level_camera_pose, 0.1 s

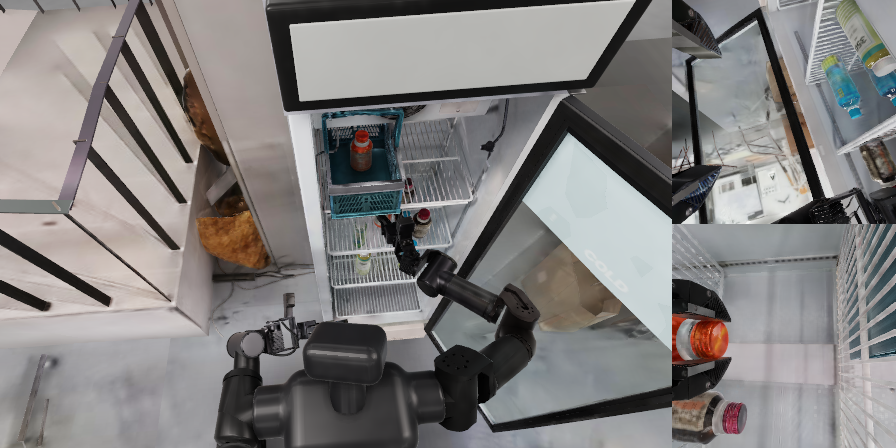R 138 1082 743, -25 7 97, 97 0 25, 37. L -2 1261 375, 91 32 25, 38 -89 -25, 106. Camera 1480, -2 86 52, 100 3 0
R534770436475507597597500525037 L500815344591532525538411475106

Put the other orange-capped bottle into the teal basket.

R534768436475507597597500525021
